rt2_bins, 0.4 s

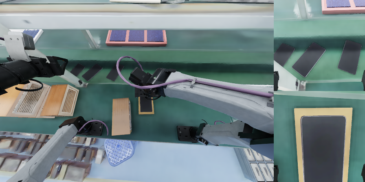R 223 -32 109, 24 5 -97, 6 -100 -3, 89. L 272 378 316, 84 2 -54, 1 -100 -2, 90. Camera 57 9 568, 35 4 -94, 5 -100 -2

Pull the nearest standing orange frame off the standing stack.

0 117 127 141 128 137 128 0 128 128 128 128 128 128 0
